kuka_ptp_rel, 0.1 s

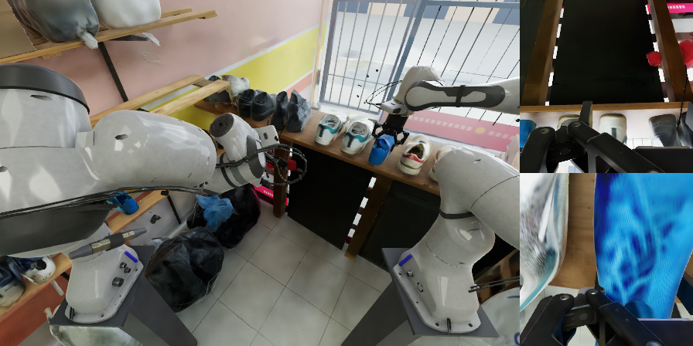R joints 105 -70 -104 -113 -65 109 -124, 557 -529 67, -11 15 -98, -47 -88 -8, 70. L joints -137 45 68 -131 -97 169 44, 341 -28 163, 52 -37 -77, 60 80 2, 89. Camera -331 -22 720, 74 5 -67, 3 -100 -4

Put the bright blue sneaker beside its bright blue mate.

R: PTP_REL {A1 -0.94, A2 0.32, A3 0.60, A4 -1.43, A5 0.00, A6 0.09, A7 1.19}
R: GRIP(42.8)
L: GRIP(88.8)
